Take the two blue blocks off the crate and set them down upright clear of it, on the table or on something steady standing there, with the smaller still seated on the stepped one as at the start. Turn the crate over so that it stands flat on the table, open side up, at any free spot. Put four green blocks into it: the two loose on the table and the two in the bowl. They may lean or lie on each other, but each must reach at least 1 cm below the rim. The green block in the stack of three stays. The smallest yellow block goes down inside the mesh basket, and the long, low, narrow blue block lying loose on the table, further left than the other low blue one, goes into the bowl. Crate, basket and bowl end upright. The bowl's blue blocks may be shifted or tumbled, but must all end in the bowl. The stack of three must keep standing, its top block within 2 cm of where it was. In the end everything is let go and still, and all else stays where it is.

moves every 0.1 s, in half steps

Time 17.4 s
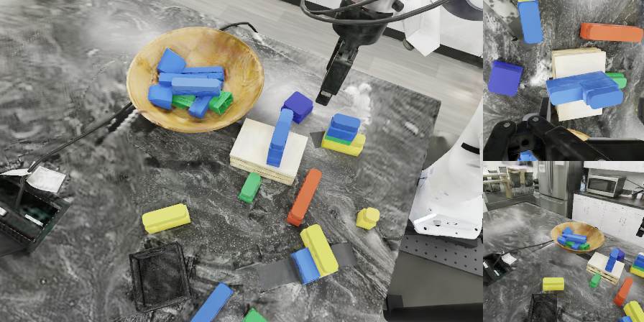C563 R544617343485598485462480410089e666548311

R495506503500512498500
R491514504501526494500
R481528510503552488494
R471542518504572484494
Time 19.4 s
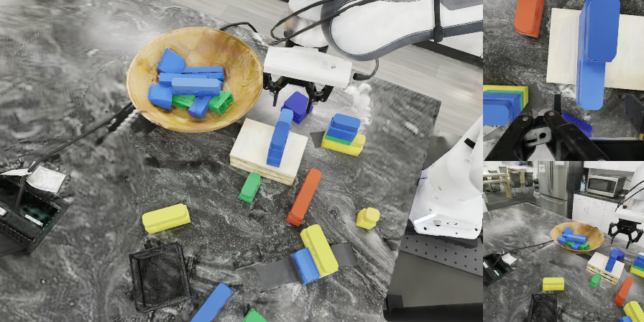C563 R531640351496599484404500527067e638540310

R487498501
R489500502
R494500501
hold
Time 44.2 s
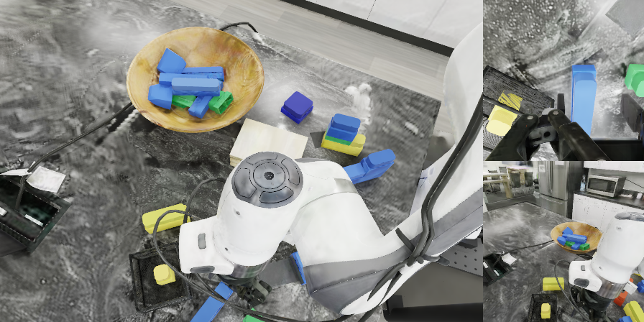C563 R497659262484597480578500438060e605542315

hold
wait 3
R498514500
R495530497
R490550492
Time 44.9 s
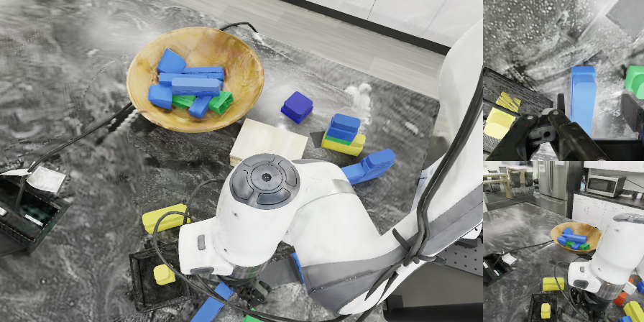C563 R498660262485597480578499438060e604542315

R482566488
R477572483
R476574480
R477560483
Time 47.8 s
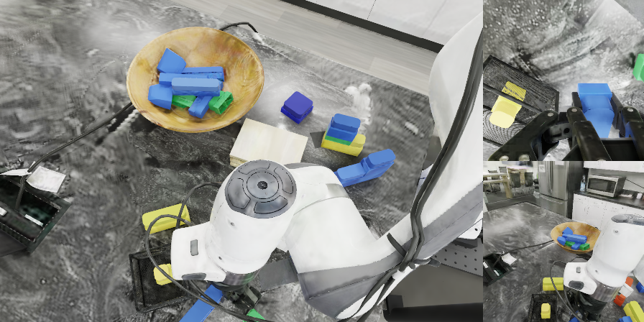C563 R494659260482596480578501437031e602543315

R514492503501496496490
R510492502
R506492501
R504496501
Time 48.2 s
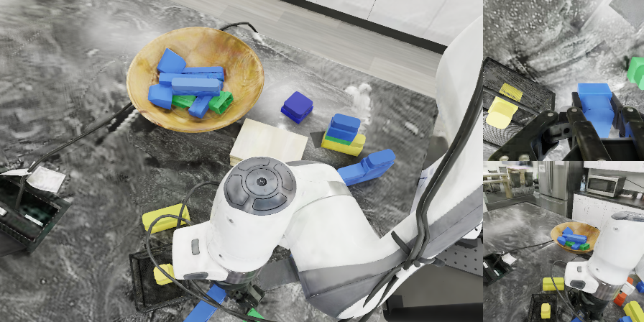C563 R496658260484597480579500438028e603543315

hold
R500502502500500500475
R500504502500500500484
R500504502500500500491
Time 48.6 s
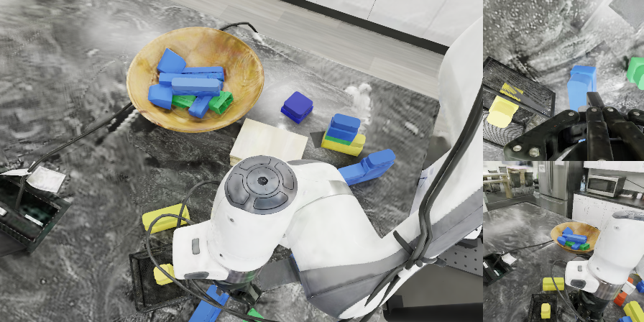C563 R496658260484597480579500438000e603543315

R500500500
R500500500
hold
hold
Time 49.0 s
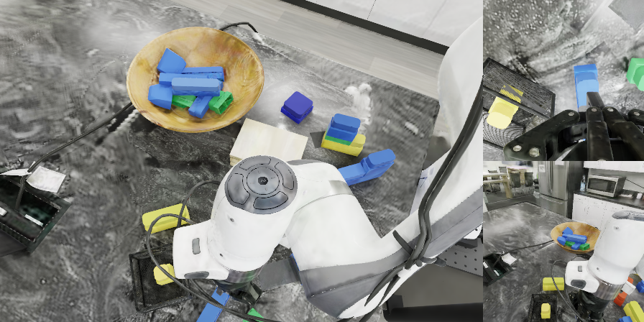C563 R496658260484597480579500438000e603543315

R489496483503498497514
R480494469508496494510
R468496452514492491524
R455502436517492487515
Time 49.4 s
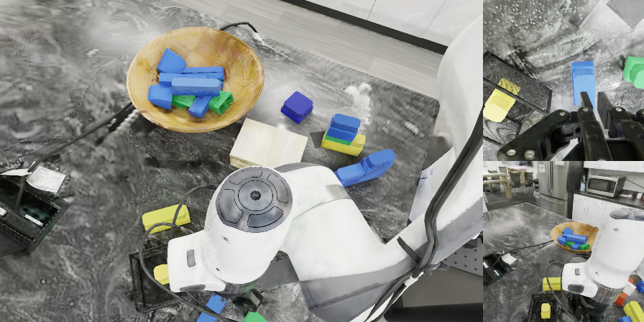C563 R496656258487598485581502442018e601544315

R445512426518494484531
R438520422519494482522
R434526430520494482531
R434530436522494483521
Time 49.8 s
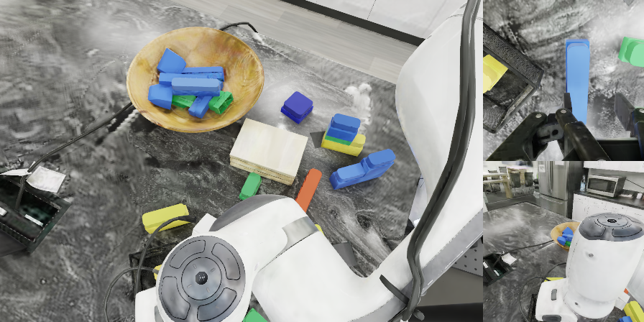C563 R492656248496600494585501448054e589549314

R440556448517498487513
R445578455510502492500
R458596470505506497500
R467602484504506499500
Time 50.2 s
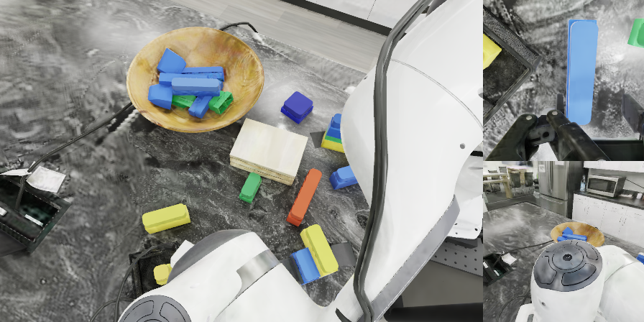C563 R488664243502600499586498450062e578557311

R472586489504506501500
R472570488503506505500
R473546486503506507460
R473528486502506509460
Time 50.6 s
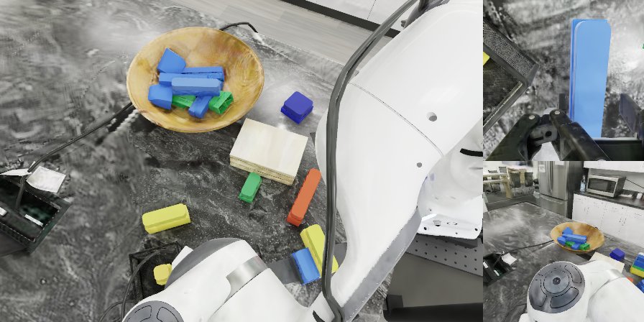C563 R487673243504600499586497449053e573561310

R474518488502504509460
R474514490502504509460
R476516490503504507463
R477516491503504507469
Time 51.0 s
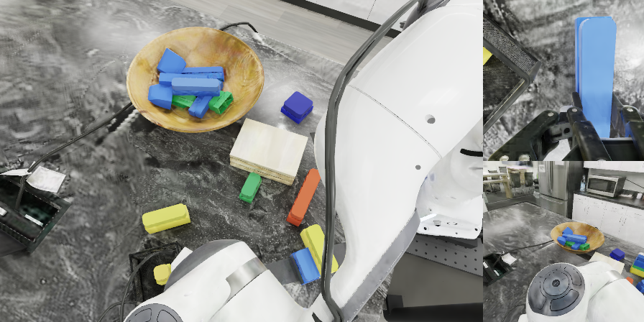C563 R486673243502600500586498449031e573561310

R482516490501504506469
R488516491499504504469
R489516495
R493516496
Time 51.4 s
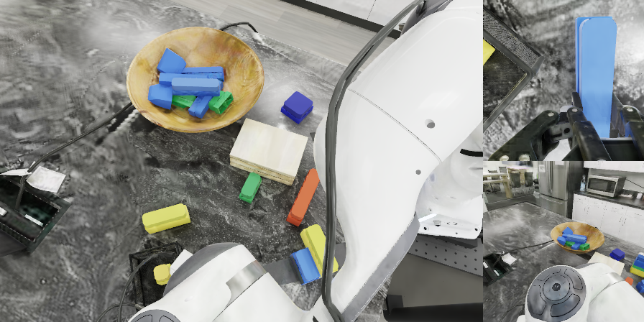C563 R485673242500600500585500448031e573562309

R493516496
R495516497
R497494497
R497472497
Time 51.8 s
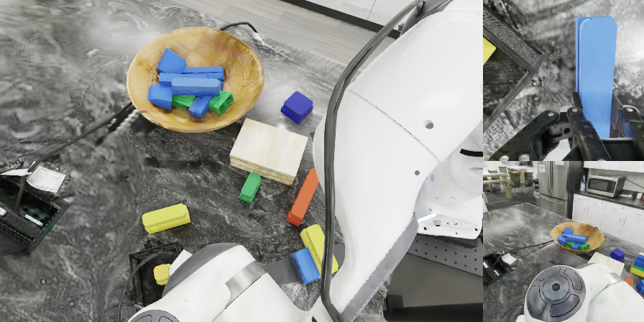C563 R484673242500600500585500447031e573562309

R498440498
R500408500
R508404502
R520406504
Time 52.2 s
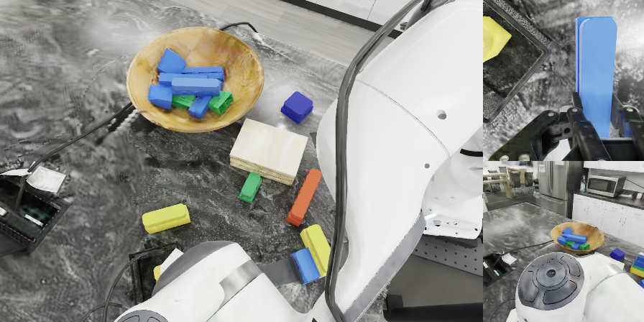C563 R481665241497600499584502446031e574561309

R525430506501498494490
R529454509502496492490
R529470509502496492490
R527476508502496492490
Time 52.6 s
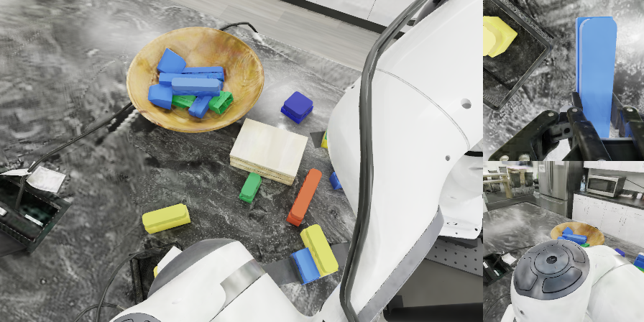C563 R481661240497600500584503446031e575559309

R527476508502496492490
R527476508502496492490
R521476507499496494490
R515480505
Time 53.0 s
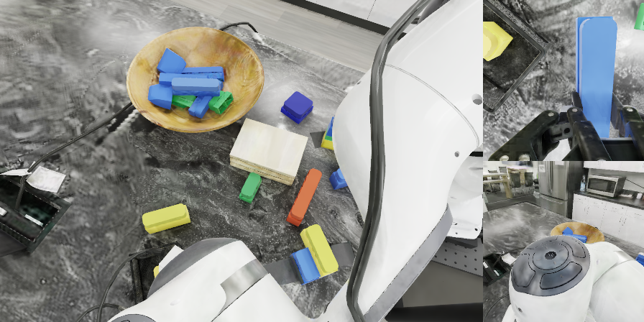C563 R483660241499600500585501447031e576559309

R507488506
R505498505
R503506505
R503508503
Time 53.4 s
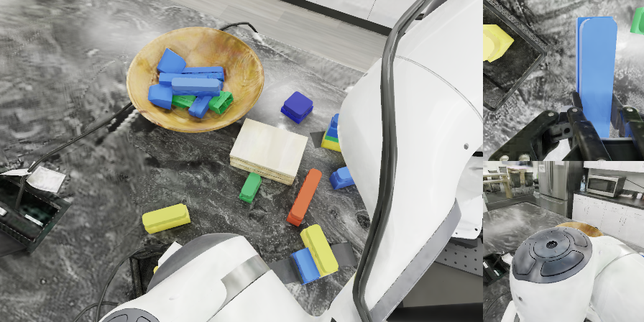C563 R484658242500600500585500448031e577558309

R502506500
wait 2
R497500497
R497500497
R497500497
R497500497
R497500497
R497500497
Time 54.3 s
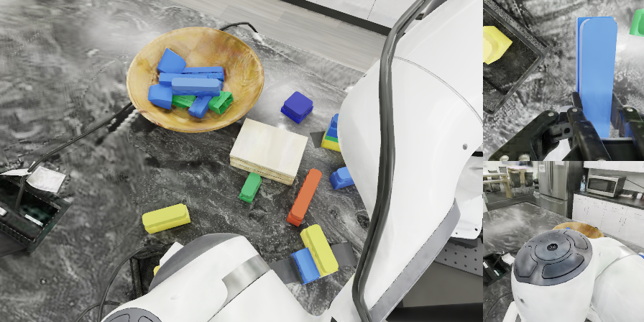C563 R484658242501600500585499448031e577558310

hold
hold
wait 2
R499482506
R500462510
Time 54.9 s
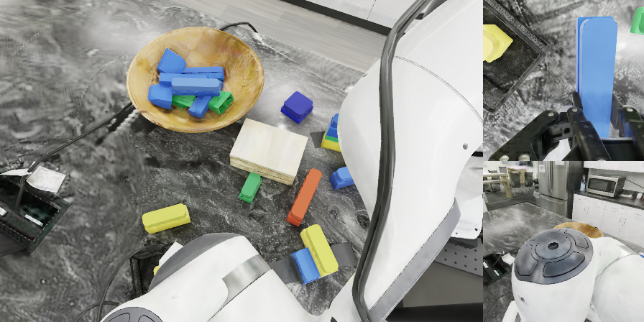C563 R484657241500600499585500447031e578557310

R497454549502508500490
R497452585502516498490
R498462635503524497490
R502472671503528497490
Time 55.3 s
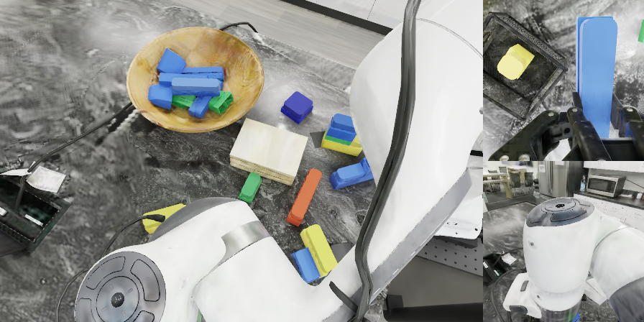C563 R481651253499600498580500440031e582554313

R505480688505530497490
R506482690505532497490
R506482684502532498490
R503482679502532500490
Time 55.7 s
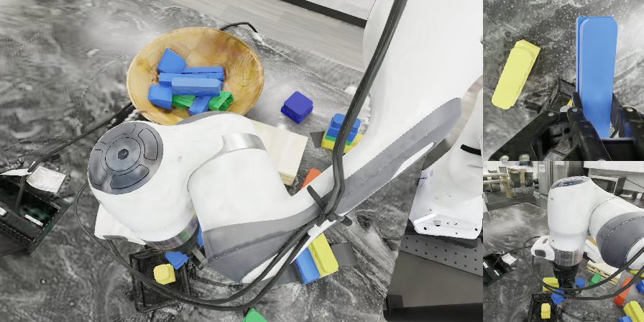C563 R480649282501600500567499426031e589549320

R501482677502532500490
R500482674502532500490
R496482671500530500490
R494482671500530500490
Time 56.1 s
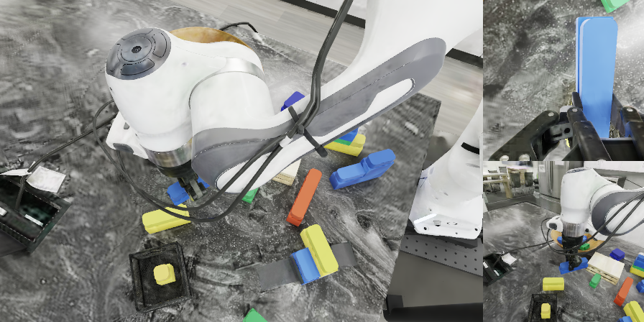C563 R479647311500600500553500415031e593547324

R494482671500530500490
R495482669500530500490
R491480668498530500490
R487480667498532500490
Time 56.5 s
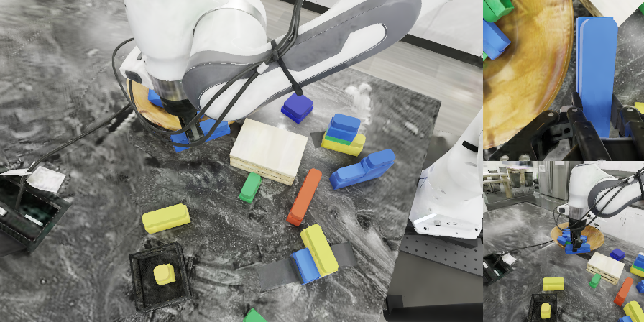C563 R478645339499600501536501407031e594546329

R484478669498532498490
R481482668497530495490
R479486667497530495490
R475490667495530493490
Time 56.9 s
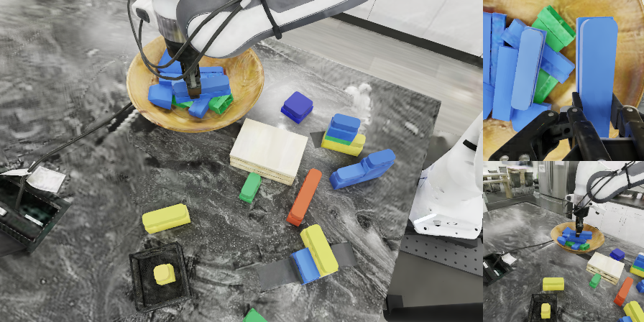C563 R478641367497600502519502402031e593548336

R472492668495532493490
R470492670495532493490
R468496667495534495490
R467500663495534495490
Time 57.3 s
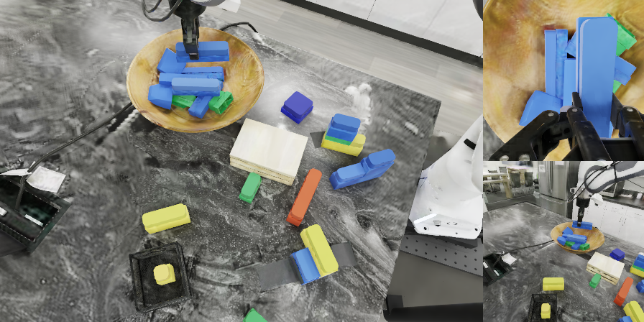C563 R477639394497600502503502400031e587554344

R470526624495528493490
R471550590495522493490
R474586541495514493490
R479608512497508493490
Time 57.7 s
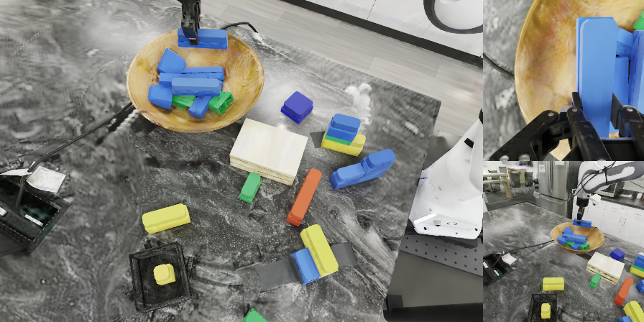C563 R475646408499600500493500400031e581561351

R480608496499504496490
R483600492
R489578493
R491560494
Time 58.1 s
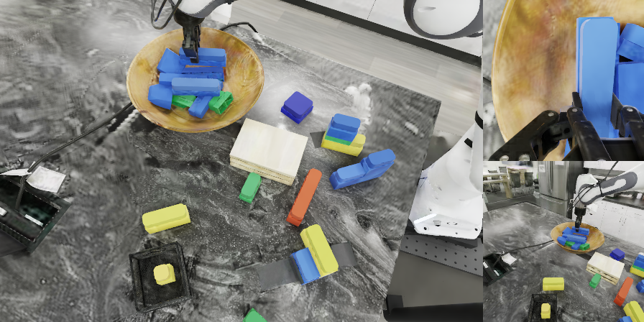C563 R474660407499600499493499400031e578565353

R493536496
R492522498
R492522498502504498514
R492522498502504498513
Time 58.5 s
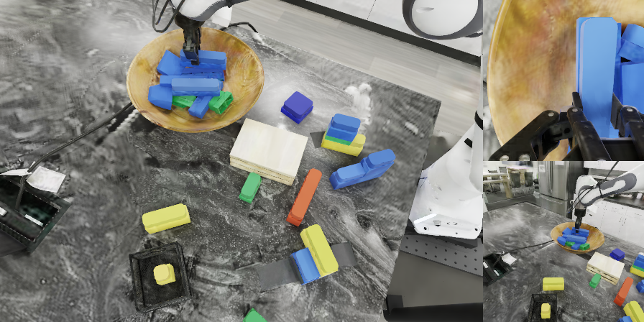C563 R474661407499600499493499400034e577566354

R492522498502504498513
R492520498502502498506
R494512501
R495506503
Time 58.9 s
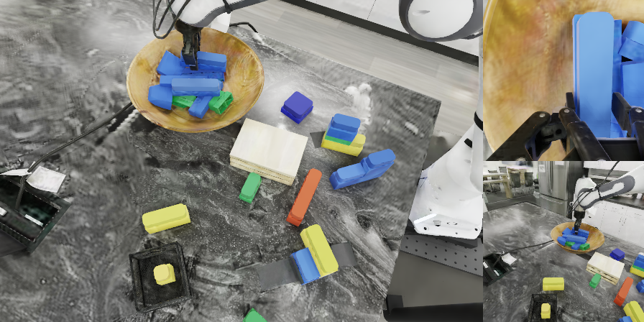C563 R473664407499600499492499400043e577566354

R497498503
R499494506
R499494506
R499496506
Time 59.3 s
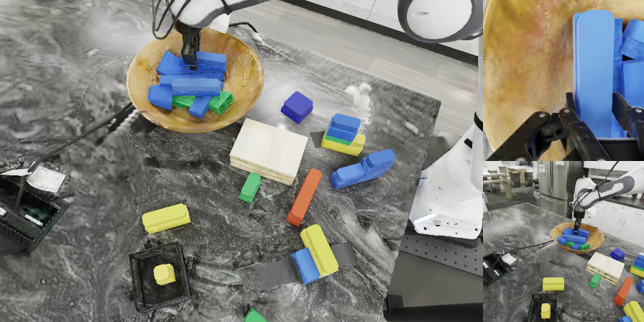C563 R473664407499600500492500400043e576567353

R501498504
hold
hold
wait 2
R500480498
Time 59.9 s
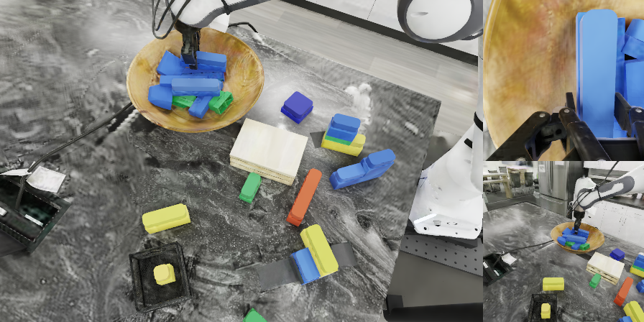C563 R473663408499600500492500400043e576566353

R502458498
R529440474498484498500
R557432449498468498500
R598438409498442498500
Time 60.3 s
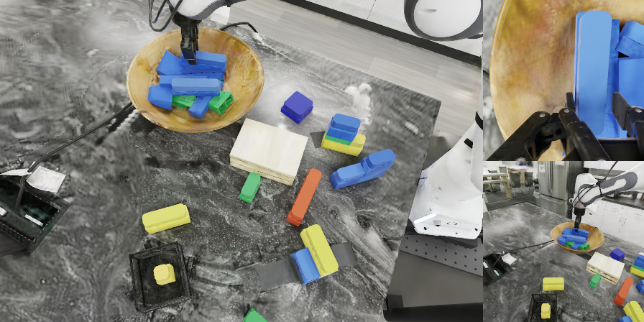C563 R473657406499600501500501400043e579563351

R636448381498422498500
R662458362498412498500
R676464357500408500500
R682470357502406502494
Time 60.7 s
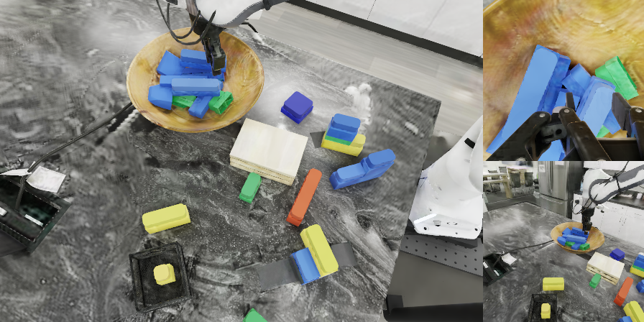C563 R490651389502600500541499409042e594550341

R682472357501406504494
R682474357499406506495
R680476358499406506500
R662488375500410508500
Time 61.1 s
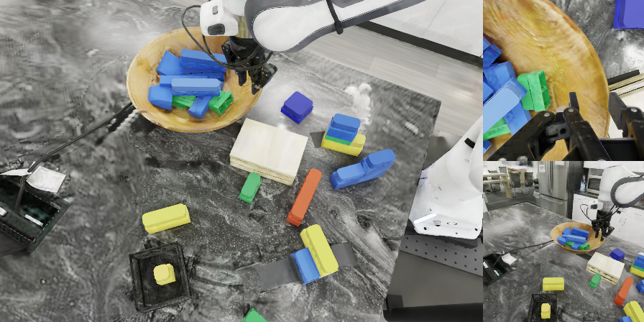C563 R512646369504600500578497438037e613540326

R644498389500416508500
R604530423500442508500
R568558452500466508500
R538568478498484508500
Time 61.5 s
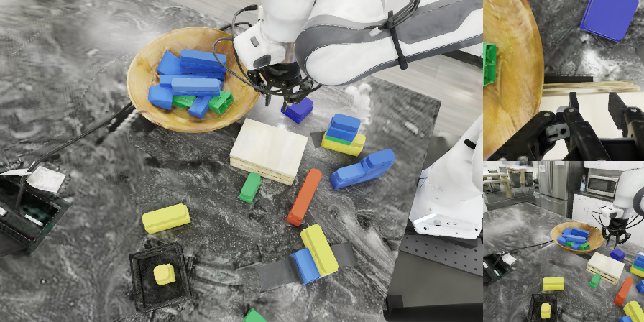C563 R525647358503600502592498461037e628539316

R518568492497492505500
R509548496497494505500
R505530497497496505500
R505518497497496505500
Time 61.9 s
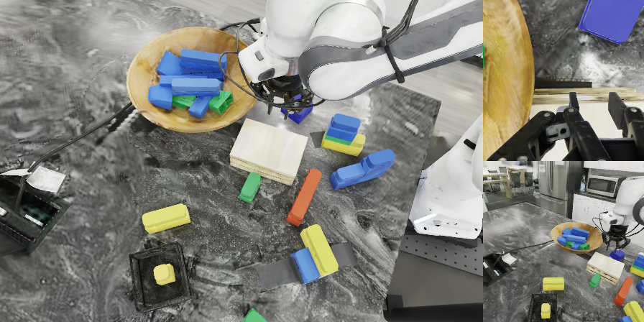C563 R527654358502600502593499463037e627538317

R505512497497496505500
R505510497497496505500
R505510495497496505500
R507510495
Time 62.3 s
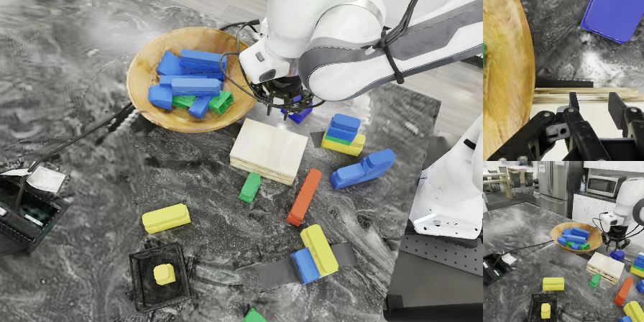C563 R527655357501600501593500464037e627538317

R507506497
R506500499
R504496501
R504494501
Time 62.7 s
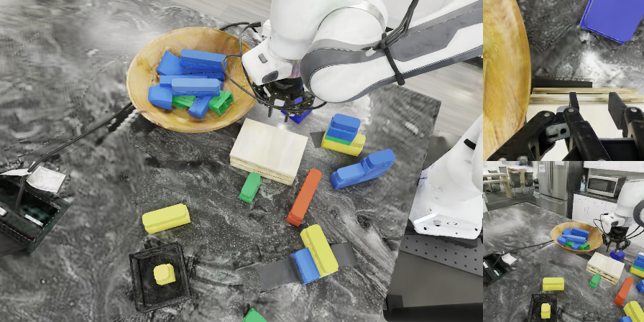C563 R527656357500600500594500465037e627538317

R502496500
hold
hold
hold
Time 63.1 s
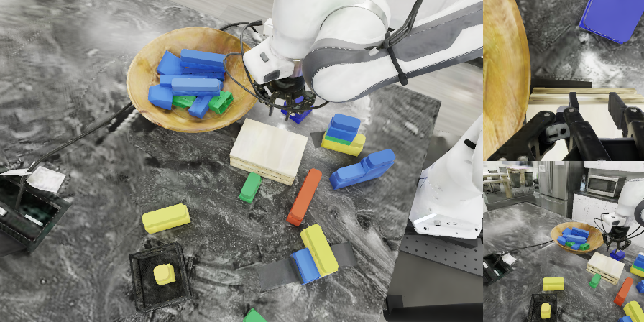C563 R528656357499600501594501465037e628539316

hold
R500520500
R500538500
R500558500498502498500
R498572500
R492562492
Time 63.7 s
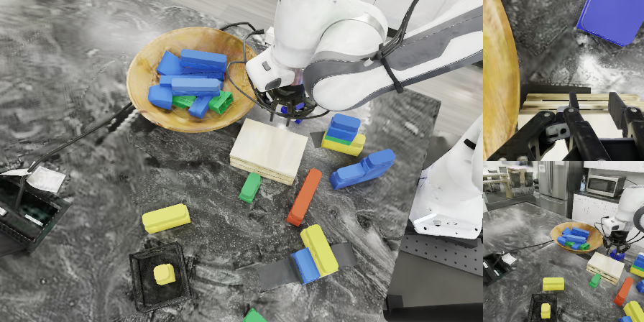C563 R529661357499600500594501465037e626538317

R485548484
R475528468500500498500
R467514454500498498500
R461506444
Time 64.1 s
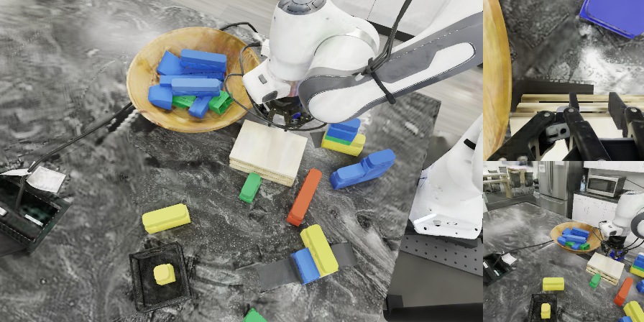C563 R527666353500600500594500467037e623539319

R457504437500498498500
R453504434500498500500
R451506434500498500500
R451506434498498498500
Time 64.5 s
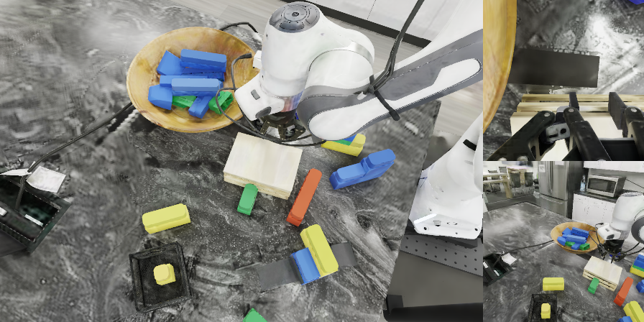C563 R523666345499600501595501470037e622539318

R451506434498498498500
R451508434498498498500
R451508434498498498500
R456508439
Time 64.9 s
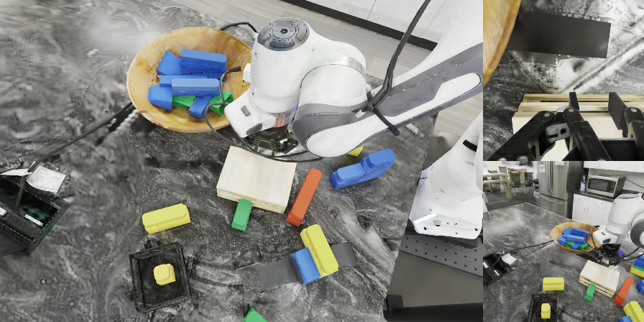C563 R518666336499600500596501473037e619539318

R461506446
R467506454
R470506458
R476506470
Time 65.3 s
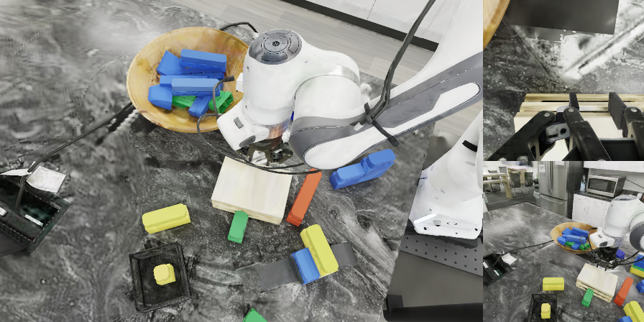C563 R515666330499600500596501473037e617539318

R480506479
R487490495
R493476505
R489452504503514497500
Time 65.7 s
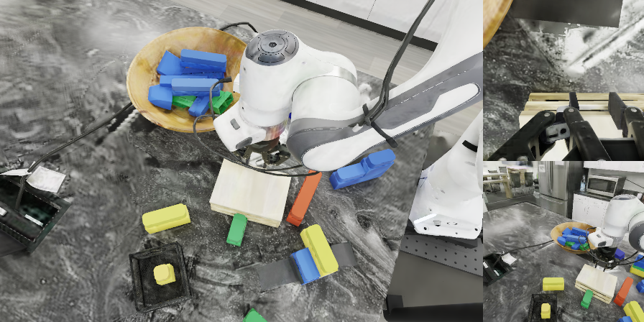C563 R513665329498600500596502472037e617539318

R490434500503524495500
R476442490508560492500
R464458479510590490500
R453480471513612487500
